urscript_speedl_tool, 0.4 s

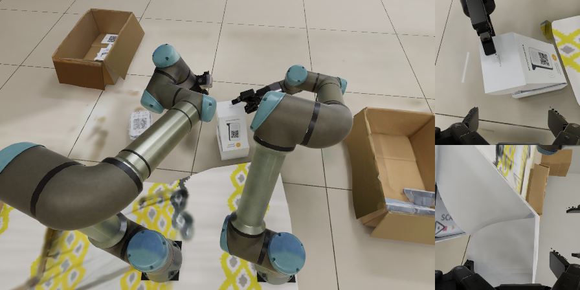R 66 829 729, -93 31 -20, -27 -94 -19, 88. L -56 744 673, 35 91 21, -3 23 -97, 88. Camera 1005, -1 84 54, 100 1 0

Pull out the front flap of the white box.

speedl(in_tool([0.029, 0.047, -0.015, -0.02, 0.09, -0.30]), a=5) # right
rq_move(1) # right
speedl(in_tool([0.024, 0.010, -0.025, -0.12, -0.09, -0.08]), a=5) # left
rq_move(0) # left
